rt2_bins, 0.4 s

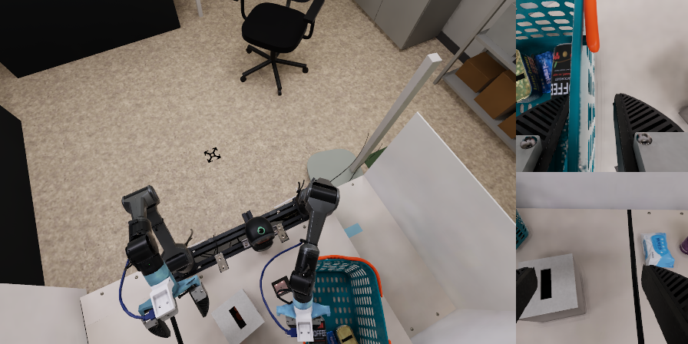R 210 -274 491, 78 4 -62, 4 -100 -1, 93. L 380 31 310, 51 -12 -85, -43 -89 -13, 34. Camera 247 -72 1352, -38 18 -91, 43 90 0

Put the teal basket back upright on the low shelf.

0 128 128 128 128 128 128 0 129 128 128 128 127 128 255
